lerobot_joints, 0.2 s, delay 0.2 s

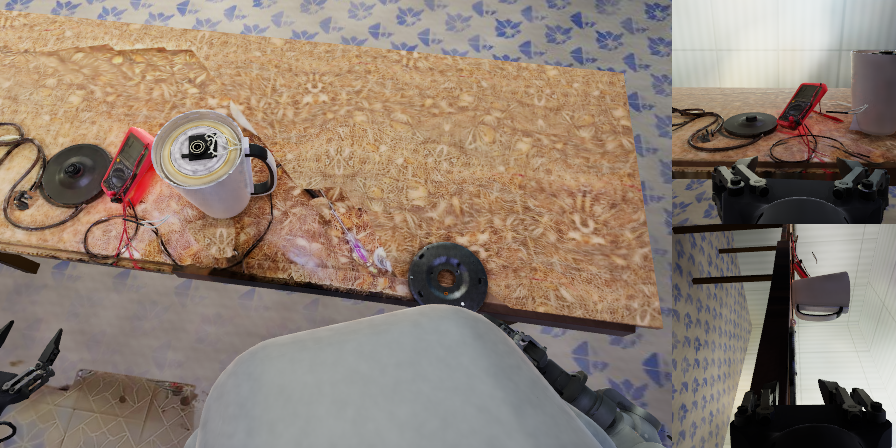R joints 22 -52 -119 107 -75 24 70, 148 -337 16, 83 56 -5, 4 3 100, 47. L joints 93 -69 -103 -117 -23 31 76, 298 459 114, 89 -35 -28, -36 -93 1, 89. Camera 89 -24 842, 36 -8 -93, -22 -98 0
{"right_j1.pos": 22.0, "right_j2.pos": -51.6, "right_j3.pos": -118.8, "right_j4.pos": 107.0, "right_j5.pos": -74.9, "right_j6.pos": 23.9, "right_j7.pos": 69.5, "right_grip.pos": 53, "left_j1.pos": 92.6, "left_j2.pos": -68.8, "left_j3.pos": -102.5, "left_j4.pos": -117.2, "left_j5.pos": -23.3, "left_j6.pos": 31.4, "left_j7.pos": 75.9, "left_grip.pos": 100}

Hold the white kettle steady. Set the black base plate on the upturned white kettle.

{"right_j1.pos": 25.7, "right_j2.pos": -51.0, "right_j3.pos": -122.1, "right_j4.pos": 104.5, "right_j5.pos": -76.0, "right_j6.pos": 22.7, "right_j7.pos": 71.1, "right_grip.pos": 52, "left_j1.pos": 92.6, "left_j2.pos": -68.8, "left_j3.pos": -102.5, "left_j4.pos": -117.2, "left_j5.pos": -23.3, "left_j6.pos": 31.4, "left_j7.pos": 75.9, "left_grip.pos": 100}
